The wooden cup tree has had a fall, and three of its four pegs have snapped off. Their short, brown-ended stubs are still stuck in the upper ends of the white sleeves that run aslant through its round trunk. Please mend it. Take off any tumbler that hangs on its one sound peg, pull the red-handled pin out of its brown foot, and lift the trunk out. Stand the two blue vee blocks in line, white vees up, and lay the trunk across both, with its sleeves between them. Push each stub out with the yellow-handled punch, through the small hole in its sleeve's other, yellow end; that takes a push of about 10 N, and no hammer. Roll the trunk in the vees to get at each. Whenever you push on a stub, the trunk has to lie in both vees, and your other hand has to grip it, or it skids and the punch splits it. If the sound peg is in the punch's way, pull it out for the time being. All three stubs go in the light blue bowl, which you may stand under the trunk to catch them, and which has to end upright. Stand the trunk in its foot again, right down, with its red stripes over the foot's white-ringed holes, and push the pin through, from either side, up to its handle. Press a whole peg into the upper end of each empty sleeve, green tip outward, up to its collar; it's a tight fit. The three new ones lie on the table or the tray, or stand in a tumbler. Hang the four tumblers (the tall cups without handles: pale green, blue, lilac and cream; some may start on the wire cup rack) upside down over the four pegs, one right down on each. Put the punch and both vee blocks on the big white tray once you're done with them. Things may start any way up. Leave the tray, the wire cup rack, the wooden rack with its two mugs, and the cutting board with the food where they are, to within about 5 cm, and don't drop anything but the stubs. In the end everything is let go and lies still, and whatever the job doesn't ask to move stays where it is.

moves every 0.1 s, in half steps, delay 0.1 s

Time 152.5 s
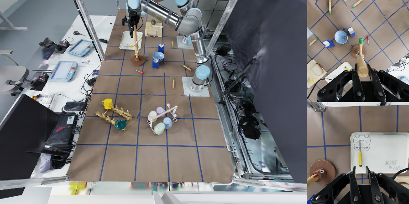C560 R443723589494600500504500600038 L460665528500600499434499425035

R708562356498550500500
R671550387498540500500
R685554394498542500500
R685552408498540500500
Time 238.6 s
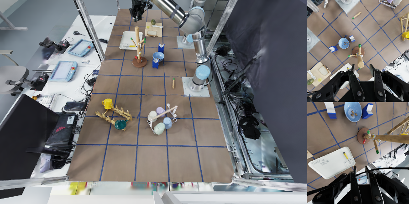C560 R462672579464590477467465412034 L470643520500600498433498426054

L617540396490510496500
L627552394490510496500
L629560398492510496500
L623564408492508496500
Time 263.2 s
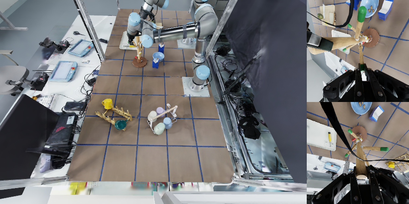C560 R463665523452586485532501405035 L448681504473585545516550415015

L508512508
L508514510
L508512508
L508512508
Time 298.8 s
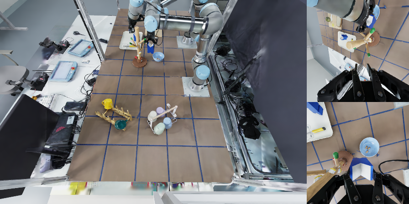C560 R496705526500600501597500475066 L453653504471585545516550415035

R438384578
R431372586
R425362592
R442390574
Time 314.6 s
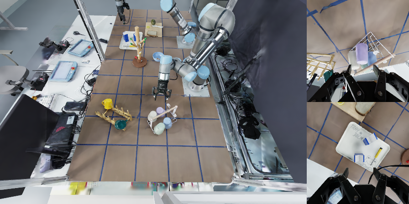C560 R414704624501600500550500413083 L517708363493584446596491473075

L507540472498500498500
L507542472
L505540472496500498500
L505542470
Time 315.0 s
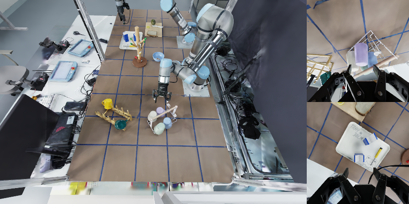C560 R414704624501600500550500413083 L518713360493583445596490473075

L503542470
L503542470
L501542470
L501542472
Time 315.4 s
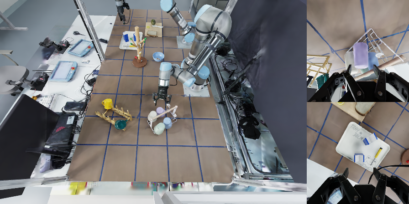C560 R414704624501600500550500413083 L518717357493582444596489473075

L501536476
L499538476
L499538474
L499538474
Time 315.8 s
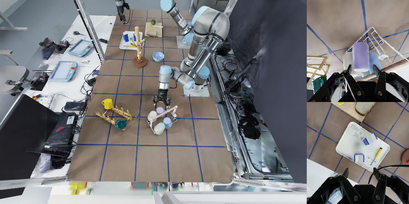C560 R414704624501600500550500413083 L518721354493582444596489473075

L499532478
L499526482
L500518488
L500512492
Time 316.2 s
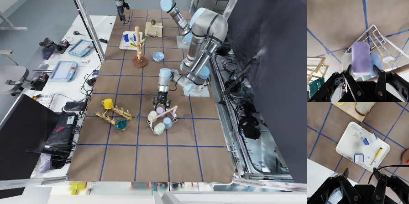C560 R414704624501600500550500413083 L518726351493582444596489473075

L502508496500500498460
L502504498500500498460
L502502498500500498460
hold
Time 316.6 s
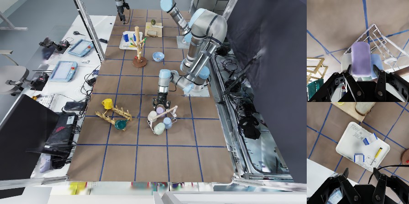C560 R414704624501600500550500413083 L518727350494582444596489473069

L500500500500500500460
L500500500500500500460
L500500500500500500460
hold
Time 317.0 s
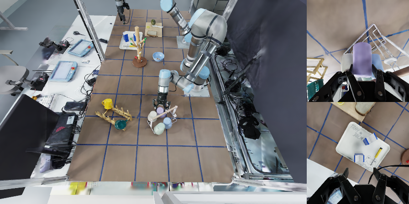C560 R414704624501600500550500413083 L518727350494582444596488473063

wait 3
L496476500
L492452498
L488408496
L482372497
L478348495
L478336495
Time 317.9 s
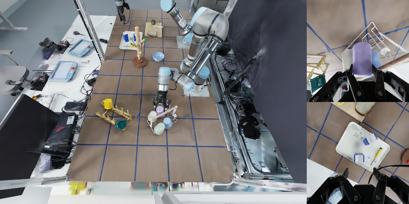C560 R414704624501600500550500413083 L517718349494583444596488473063

L480350497
L482368499
L488406500
L492440502
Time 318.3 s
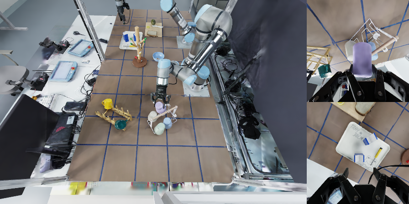C560 R414704624501600500550500413083 L514701348494583444596488473063

L496466502
L498482502
L498488502
L498492502
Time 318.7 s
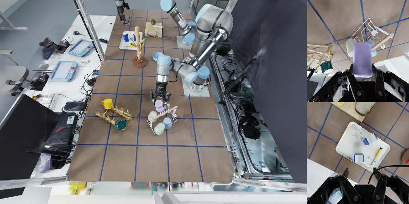C560 R414704624501600500550500413083 L513696348494583444596488473063

L498494502
hold
hold
hold
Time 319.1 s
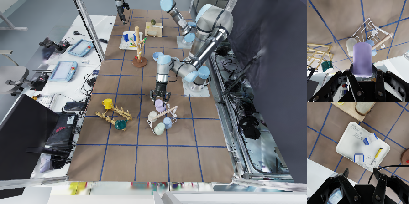C560 R414704624501600500550500413083 L513695349494582444596488473063

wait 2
L478500511502506502490
L417496545510520506490
L329486605520542513490
L236476690535566519490
L267478673532558515490
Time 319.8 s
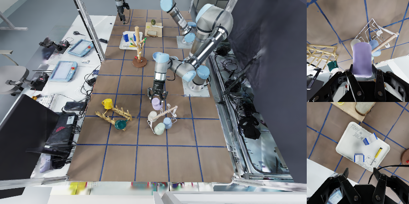C560 R414704624501600500550500413083 L504694354488584447594492466063

L326482637524544511490
L294472706532556513490
L345478665526544509490
L286460779540566513490
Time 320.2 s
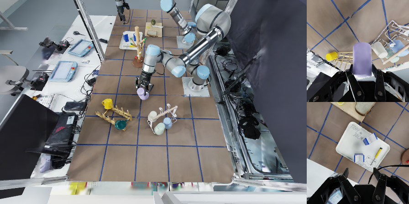C560 R414704624501600500550500413083 L478691374472588463583504445063

L335468729532554509490
L377474680524542507490
L356458770534558509490
L392468717528544507490
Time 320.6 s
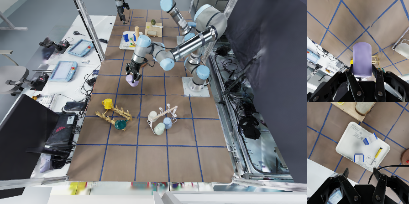C560 R414704624501600500550500413083 L457687401461591483568516429063

L370446836542566507490
L404456771534552505490
L432466708526540503490
L438452774532550503490
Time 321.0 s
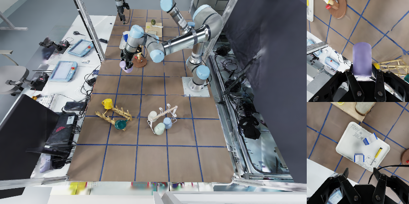C560 R414704624501600500550500413083 L442681434457590505550529418063

L458464711524538501490
L463448787532550501490
L477460723526538499490
L487454744528542499490
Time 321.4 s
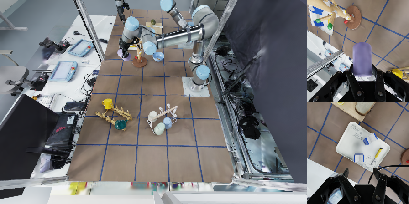C560 R414704624501600500550500413083 L436676463459588523535539415063

L498460706524536497490
L501470654518526497490
L503482600512518498490
L502490554506510500490
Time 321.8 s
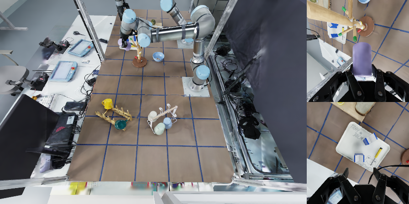C560 R414704624501600500550500413083 L435671488464585538522547415063

L501496526
L500500512
L500502506
hold
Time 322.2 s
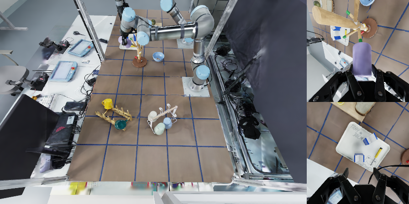C560 R414704624501600500550500413083 L435670492465585540520549415063

hold
hold
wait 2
L510506496502496504490
L520512495504492510490
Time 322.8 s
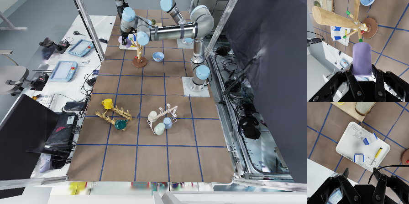C560 R414704624501600500550500413083 L435670493465584540519549415063

L526512495504490512490
L528516501504490510490
L526522507502492508490
L526526513502494506490
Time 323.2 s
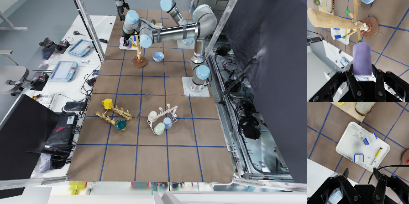C560 R414704624501600500550500413083 L438672493460582541520551416063

L525530517502496504490
L525532521
L525534521500496504490
L525534521
